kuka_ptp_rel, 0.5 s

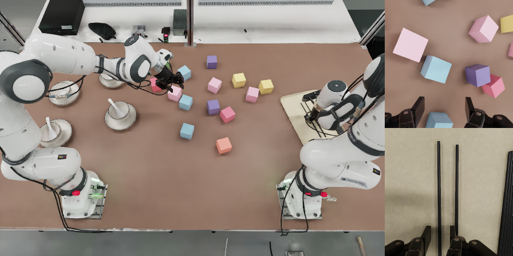R joints -26 12 -4 -155 -61 171 16, 365 -695 24, 5 -20 -98, 25 -95 21, 29. L joints 4 19 -47 -123 -15 154 -27, 456 71 194, 0 -46 -89, 1 -89 46, 59. Camera -242 -7 1119, 45 0 -89, 0 -100 0

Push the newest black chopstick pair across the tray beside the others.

R: GRIP(66.1)
L: PTP_REL {A1 0.00, A2 0.00, A3 0.00, A4 0.00, A5 0.03, A6 0.00, A7 -0.13}
L: GRIP(60.0)
